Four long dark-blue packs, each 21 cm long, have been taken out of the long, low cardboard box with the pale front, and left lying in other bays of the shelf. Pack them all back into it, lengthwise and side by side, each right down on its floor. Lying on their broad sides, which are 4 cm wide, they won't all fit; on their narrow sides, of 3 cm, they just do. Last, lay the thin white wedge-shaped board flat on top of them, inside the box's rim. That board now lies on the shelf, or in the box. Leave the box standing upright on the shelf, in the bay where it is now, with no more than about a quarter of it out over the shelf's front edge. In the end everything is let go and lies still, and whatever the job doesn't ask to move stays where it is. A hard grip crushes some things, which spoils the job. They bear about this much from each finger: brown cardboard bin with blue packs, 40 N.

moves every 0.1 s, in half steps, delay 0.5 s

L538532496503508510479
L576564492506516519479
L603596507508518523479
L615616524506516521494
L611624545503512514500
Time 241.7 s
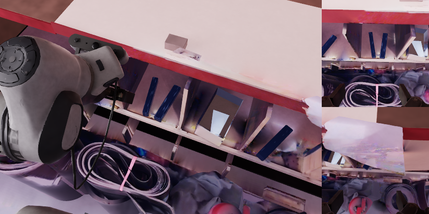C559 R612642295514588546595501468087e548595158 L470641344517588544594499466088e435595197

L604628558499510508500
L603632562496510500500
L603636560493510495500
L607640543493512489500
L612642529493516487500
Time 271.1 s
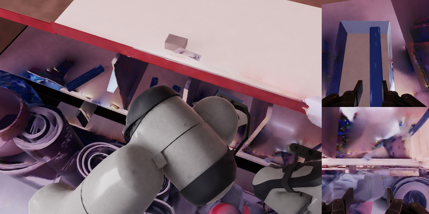C559 R612731316512594532593500464059e591576249 L562741370526587542585501447035e507599292

L305460438476504521500
L304466456476504519500
L309470465476504517500
L313476483475504515500
L316480495477504514500
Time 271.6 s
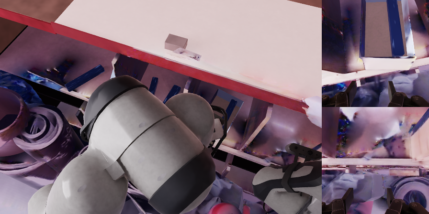C559 R612731316512594532593500464059e591576249 L533736355517592535584505446056e493585287

L324486508481506510500
L333492517483506508500
L342498526484508504500
L347502538486510501500
L355504555490510497500
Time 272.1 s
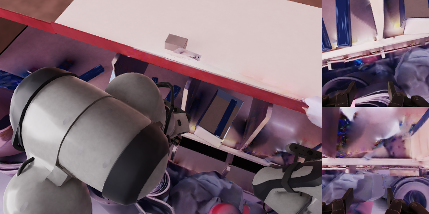C559 R612731316512594532593500464059e591576249 L498733354505597522584508446056e475576287

L360510565493508493500
L367522574495510490500
L373532577497510488500
L378538585499512486500
L383542591500512482500
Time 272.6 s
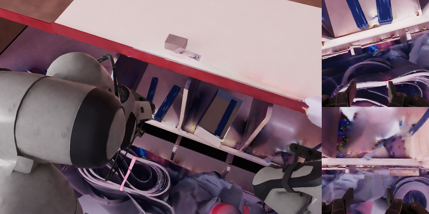C559 R612731316512594532593500464059e591576249 L466733363502599515581507442056e459575292

L388542598504514479500
L392540604506514477500
L395540609510514477500
L399538615511514475500
L404538621513516474500
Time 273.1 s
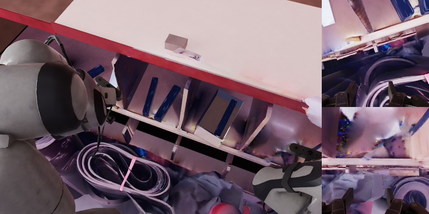C559 R612731316512594532593500464059e591576249 L438736379508599515577504437056e443581300

L409538626513516474500
L411536630514516476500
L416536635514516478500
L429532626512514483500
L442530615511512487500
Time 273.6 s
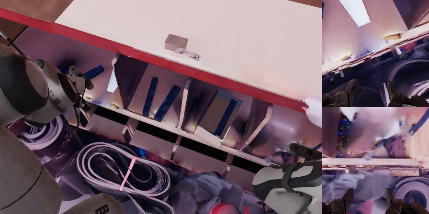C559 R612731316512594532593500464059e591576249 L413741398519596520572501430056e423594308

L458526595507512491500
L468522580505512493500
L487516552502510496500
L503510532500510498500
L516508516500510498500
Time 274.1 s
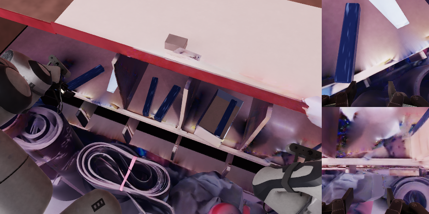C559 R612731316512594532593500464059e591576249 L394746419529592526567500426056e409611314

L523504506498510498500
L522502502498508498500
L522502500498508500500
L518502500498508500500
L512502499
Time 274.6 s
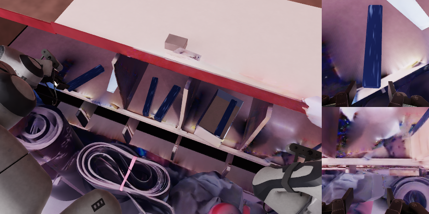C559 R612731316512594532593500464059e591576249 L387748429531590529566501425056e406622318

L504502498
L496502498
L496502496
hold
hold
